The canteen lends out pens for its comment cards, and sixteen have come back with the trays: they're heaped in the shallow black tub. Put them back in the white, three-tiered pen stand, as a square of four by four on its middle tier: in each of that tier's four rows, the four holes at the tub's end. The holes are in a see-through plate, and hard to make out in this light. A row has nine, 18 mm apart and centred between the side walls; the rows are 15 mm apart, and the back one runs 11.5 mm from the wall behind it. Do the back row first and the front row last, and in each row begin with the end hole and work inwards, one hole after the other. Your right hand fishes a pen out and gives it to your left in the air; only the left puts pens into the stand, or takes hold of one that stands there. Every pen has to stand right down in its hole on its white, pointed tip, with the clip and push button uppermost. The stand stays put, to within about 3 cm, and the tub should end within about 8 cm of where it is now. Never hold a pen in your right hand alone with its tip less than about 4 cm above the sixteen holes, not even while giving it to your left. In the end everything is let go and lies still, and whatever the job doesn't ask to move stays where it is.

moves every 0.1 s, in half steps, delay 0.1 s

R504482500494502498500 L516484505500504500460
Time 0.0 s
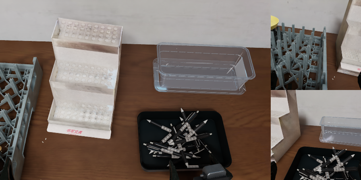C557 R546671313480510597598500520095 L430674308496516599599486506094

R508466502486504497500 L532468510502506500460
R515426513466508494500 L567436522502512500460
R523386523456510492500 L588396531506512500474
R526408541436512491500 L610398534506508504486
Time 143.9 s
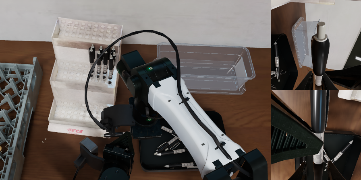C557 R518676330499600503491497600023 L509679329530518594498402519009

R572472494527590519510 L438474503506510528492
R595500493521616523505 L435450521517522561492
R601516491517628527500 L444440533525534587492
R603522489516636533500 L456434540534546610492
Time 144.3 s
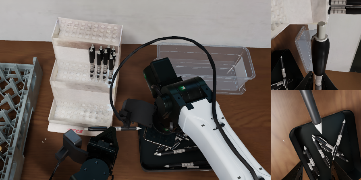C557 R528675330493598519533484593032 L498675333529522593515403518009

R603520489516638537500 L470430540539556622492
R599518489516634539500 L484414545547564625492
R595516491516628541500 L488402545555570623492
R575512492512602535500 L485400547560574621492
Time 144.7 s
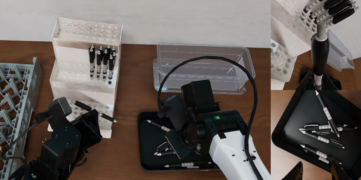C557 R544680329494594534587488549032 L487668341534531589569427499009

R554508493508578528500 L483402547562576621492
R528500498507548518500 L489402559557570603492
R516496499505528512500 L496404570553562587492
R508492500504514506500 L522438577539546560492
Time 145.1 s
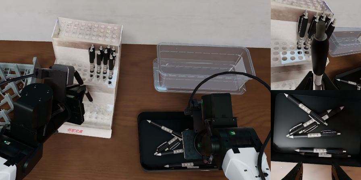C557 R552683327497592539599499511032 L480652353545534583589482459009

R508490500504508504500 L540478578526532539492
R506490500504506502500 L556510567513522523492
R506490500504504502500 L561522559507514512492
R504492500 L552512545508508506492
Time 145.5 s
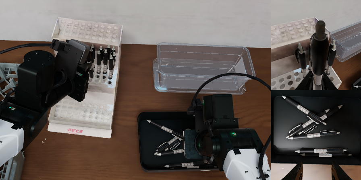C557 R553682328497592540600500508032 L485653366549536580585498448009

R502496500 L548502533508506504492
L531492522508504502492
L519488515508502502492
L513488511506500502492
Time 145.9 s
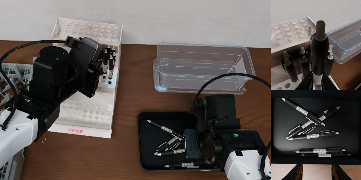C557 R553682328497591541600500507032 L489655368551535578584499446009

L514490509506500502492
L514488509506500502492
L514490509506502502492
L510492507
L504496504
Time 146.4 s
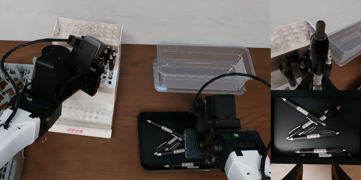C557 R553681328497591541600500507032 L491654369551534579584500445009

hold
hold
hold
hold
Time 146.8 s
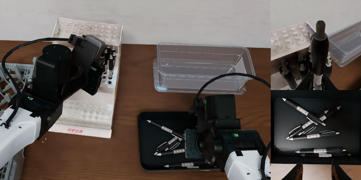C557 R553682328497591541600500507032 L491654370551534579584501445009

R491508514498490492500 L502506502
R483518527495478486500 L502514504498500502492
R467540556488452469500 L504530504494500502492
R447554585484430455500 L504542506490500503492
R438558609485410445500 L504554508488500503492
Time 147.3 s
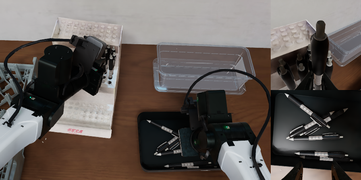C557 R548688334498594534596493526032 L492657371551535578583501445009

R438560615483400441500 L502562508486500505492
R442564613483400443500 L502562506486500505492
R446568603483404445500 L500558506488500503492
R460558576484424455500 L500544504490500503492
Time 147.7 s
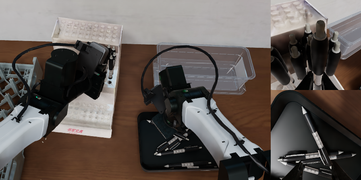C557 R539698349505596526574479564032 L492665372550541576584500445009

R473546555488440465500 L500530502492500502492
R486524533495462478500 L498514500
R493512522499478484500 L498506500
R495506514499486488500 L498506498
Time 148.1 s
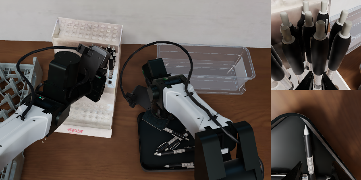C557 R535704356511597523551475583032 L492670372549544575584499445009

R493506512499492490500 L498506500
R491510510498494492500 L498506500
R492512508498494492500 L498506498
R494510504498496494500 L498504500
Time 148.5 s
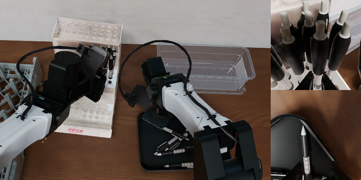C557 R535704357512596524547473584032 L492670372549544575584499445009

R498504504 L498504500
R500498504
hold
hold
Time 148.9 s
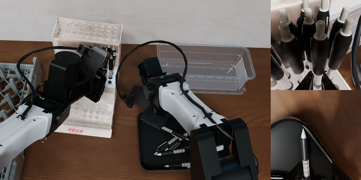C557 R534705358514596524545472585032 L492670372549545575584499445009

hold
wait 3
R500504500498500500487 L498500500500500500514
R500506498498500500487 L498500500500500500506
R500516496496500500493
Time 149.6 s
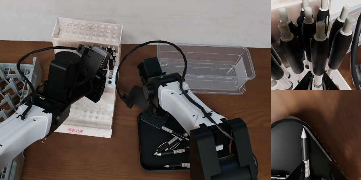C557 R534705358515596523545473585023 L492670372549545574584499445015

R502526494494500500500
R503542490490500497500 L496498492
R505554486486500497500 L493496486
R505552486486500497500 L476486461
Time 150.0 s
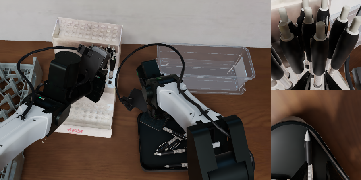C557 R535711357516597518545477586020 L492670372549545574584499445015

R505546486488500497500 L461476438
R502528492492500500500 L449460405497494490513
R502518494 L446446389497486478513
R500512496 L471468372485468449507
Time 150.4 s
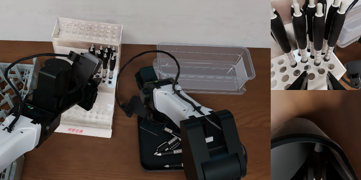C557 R535716355518598513545480587020 L487667363549545575585497447025

R500510496 L491496365472452424500
R502512496 L511528362457440400500
R500512496 L517544361450430383500
R500510496 L521548375449426371500
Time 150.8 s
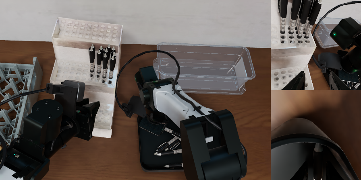C557 R535716355518598513545480587020 L490665337549534580583454469028

R502512496 L520550391451422363500
R502510496 L528558421453424363500
R500510496 L537566444453428365500
R502510496498500500479 L524572469460440394500
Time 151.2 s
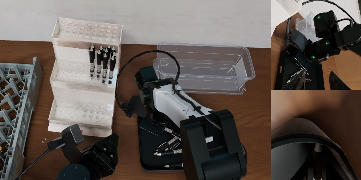C557 R535716355518598513544480587020 L502668321546520587544410498028

R502510496498500500479 L505564482468448418500
R502508494498500500491 L484532497483462449500
R502508494498500500491 L480512501492474472500
R502498496500500500491 L482494503497484484500
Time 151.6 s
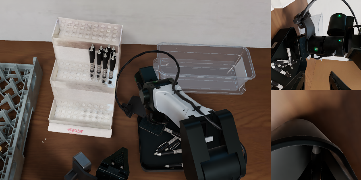C557 R535717355518597513544480587009 L506678318533519592504402519028

R500490500502500502491 L488494501501490490500
R498460500506500502491 L494494498500494494500
R494430502510502505491 L494496498
R488400493514518509491 L496498498
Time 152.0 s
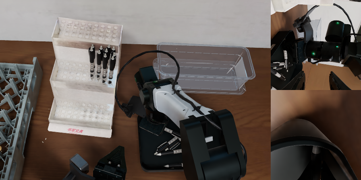C557 R535717355518597513544480588009 L505677318531518593500402519028

R481372489517534513491 L496498498
R471362486527570523491
R463368486532600530491
R463384476530626534491
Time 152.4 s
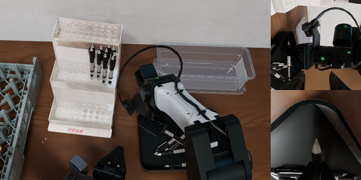C557 R535708350518598509560482578009 L505677318530518594499402519028

R466398468526642533491
R466404464524650533491
R466404462522656531491
R466404462522660529491
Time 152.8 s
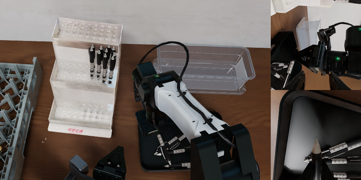C557 R531700342514599504596485523009 L505677318529518594499402519028

R464406462521662527491
R460406466519662523491
R456404470515662521491
R451404481515658519491
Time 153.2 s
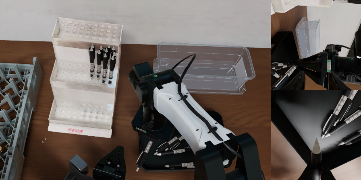C557 R527694334509600497585490449009 L505677318530518594499402519028

R449402485515654517491
R456412490515626513491
R466424492513600511491
R480438497512566509491
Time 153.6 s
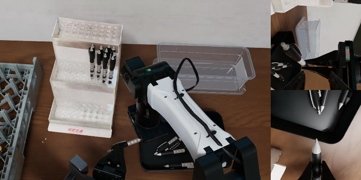C557 R520687331504600493534492406009 L505677318530518594499402519028

R488444499512540507491
R492450502512520507491
R494452502512512505491
R494454502512506505491
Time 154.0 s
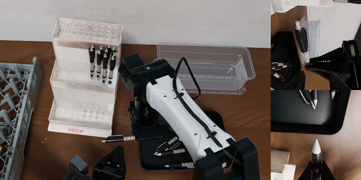C557 R519685331502600493515493401009 L505677318530518594499402519028

R496454502512504505491
R496460502512502505491
R498466500510502505491
R498478500506500502491
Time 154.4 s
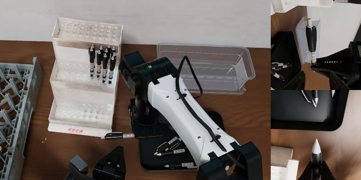C557 R518680331500600497512497401009 L505677318530518594499402519028

R500494500
hold
R502504500
R502504500
R502504500
R502504500
R502504500
R502504500
R502504500
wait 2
L512500531500500498500
L525498561500502494500
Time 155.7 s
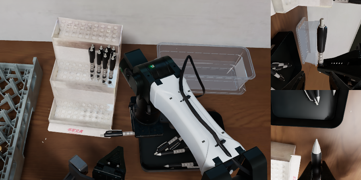C557 R518679331500600498512498401009 L505677318530518594499402519028

L525498557
L522494537
L515494517
L513492515
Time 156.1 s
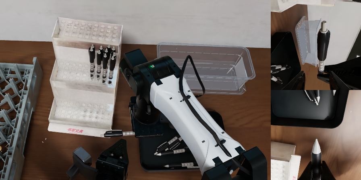C557 R518679331500600498513498401009 L507678323531518593498402520028

L509492517
L509494517
L505494514
L502498508
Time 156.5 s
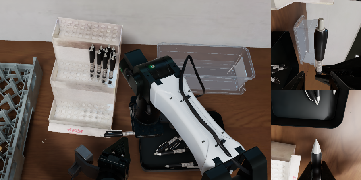C557 R518679331500600498513498401009 L508677324531518593497402519028

L505500516
L509502525
L510504529
L509504525
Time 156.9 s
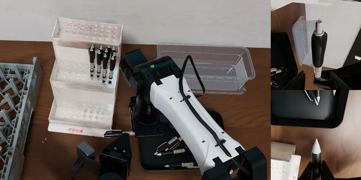C557 R518679331500600498513498401009 L509677328530517594497402519028

L507502514
L504502506
hold
hold
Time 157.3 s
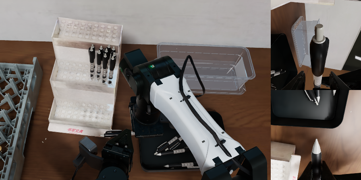C557 R518679331500600498513498401009 L509678330531517594497402519028

L502500500500500500472
L502500500500500500472
L500498500500500500492
L500498500500500500492
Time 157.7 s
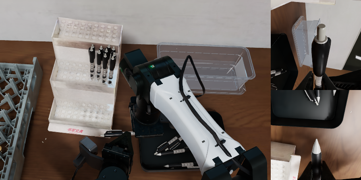C557 R518679331500600498513498401009 L510678330531518593497402519009

L500498500500500500492
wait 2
R500502498500500500515
R500502498500500500515
R500500498500500500512
R498496502
R498496502
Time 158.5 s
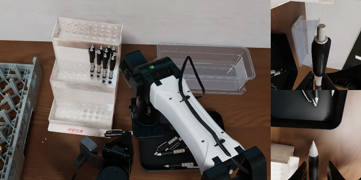C557 R519680331500600497513497401023 L510678330531518593497402519009

R498496502
R500480500506500502500
R502466498512500505500
R518452497522478507500 L488498497
R536438494534458508500 L478498493
R567452492540418500510 L454488498505504514492
R595476491543388490510 L428482500508508530492
R613504488540362472505 L419466516517520563492
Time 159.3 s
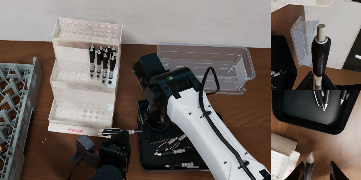C557 R527675330495599515540516410033 L504676331530517594502402518009

R615518486538348460500 L428452526521532589492
R609518488539344448500 L444444533530544610492
R607516488539344442500 L460436534538554618492
R585510489533366446500 L474424539548564621492
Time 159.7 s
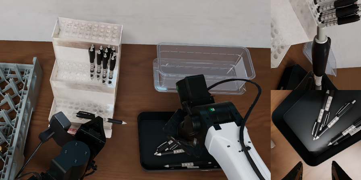C557 R546681329496595532589517459033 L489670338531528591551414509009

R565506489525388453500 L476418539551568623492
R530498494516422469500 L476416541556572621492
R506490498509452484500 L474414541558574619492
R494486502508472494500 L481414553555568601492
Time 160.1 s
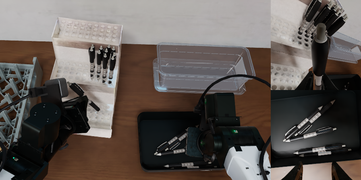C557 R555683327500593538600500501033 L479660348540535585588460475009

R492484502508486500500 L489416563550560585492
R492484502508492502500 L516450573535546558492
R492484502508494504500 L534488574520532537492
R492486502506496504500 L553520565509520521492
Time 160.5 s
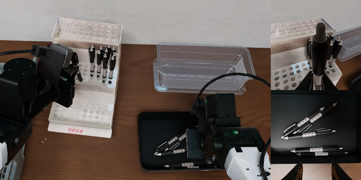C557 R555682328499592539600498506033 L478648361548533581586498450009

R494494502 L559534559503512510492
R496498500 L552528543502506504492
L546518531
L527504517
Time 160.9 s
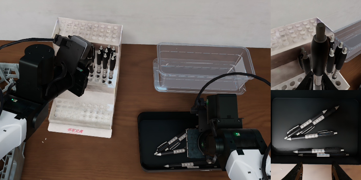C557 R554682328497591540600500508033 L485654368551535578584501445009

L515496513
L510498509
L510500507
L512502507
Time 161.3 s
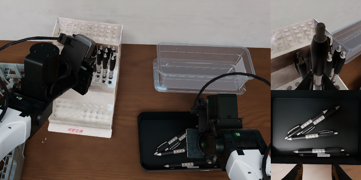C557 R554681328497591541600500508033 L485653369551535579584502445009

L510504505
L506502502
hold
hold
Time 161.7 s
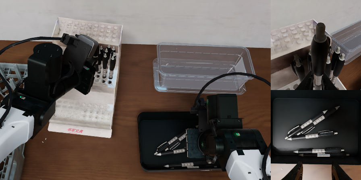C557 R554681328497591541600500508033 L487654370551534579584502445009

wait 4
R507514518494516506500 L502506502
R514528537487534511500 L502514504
R526558579475568523500 L502530506494500502492
R536574616468596530500 L502544506490500501492
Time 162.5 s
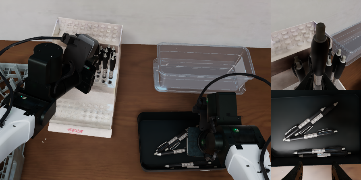C557 R556685330498593536600503497033 L487654371551534580584503446009

R541586632466616530500 L502558506486500503492
R539594628465624526500 L502564506486500503492
R529578600473604519500 L502562506486500503492
R522562577483582511500 L502560504486500503492
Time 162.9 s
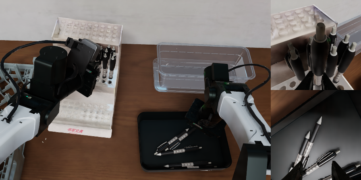C557 R562702351500599514579508439033 L488663372550540577584501445009

R512532545492552508500 L500548504488500503492
R506514528498530504500 L498532500492500502492
R503508516500514502500 L498514498
R501508510498506500500 L498508498
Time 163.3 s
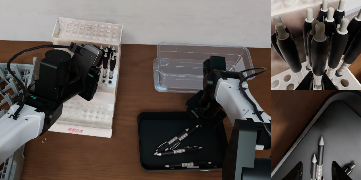C557 R564705355500599511565508424033 L488669373549544575584500445009

R502508508 L496506498
R502508508 L496506498
R502508508 L496506498
R500508504 L496506498
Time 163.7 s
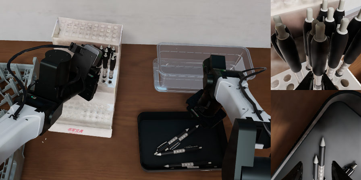C557 R564705356500599511563508423033 L488669373549544575584500445009

R500504502 L498506498
L498506498
L498506498
L498506498
L498506498
L498506498
L498506500
R500512496498500500491 L498504500498500500514
R500520494494500500491 L498504500498500500506
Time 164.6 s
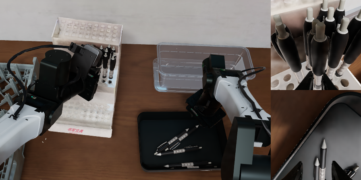C557 R564706357500599510563508423031 L488669373549544575584499446010

R501542486488500501495
R501558482484500501500
R499558480482500501500 L496500494
R499552480484500501500 L493498486
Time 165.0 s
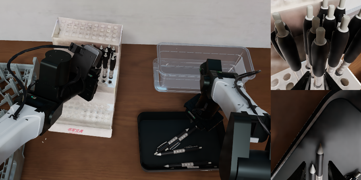C557 R564714354499600502563502423024 L488670373549544575584499446015

R501534490490500499500 L478488461
R500518494 L461478438
R500516494 L453452409501494490513
R500516492 L454428393501488478513
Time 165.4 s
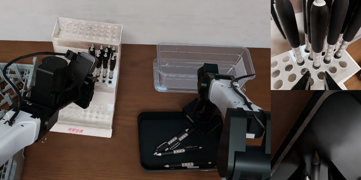C557 R564717354499600499563500423024 L483671365548548574585497447021

R501516490 L483448375489470449507
R501516490 L507476368476452423500
R501516490 L529510365463440398500
R501516490 L535528366456430383500
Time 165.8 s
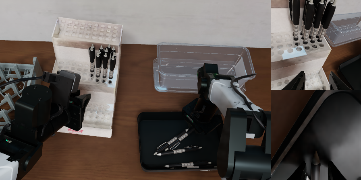C557 R564717354499600499563500423024 L483665346549539578587474459028

R501516490 L532532382453424371500
R501516490 L532534396453422365500
R501514490496500500475 L538540426455422363500
R503514490496500500475 L545548448457426364500
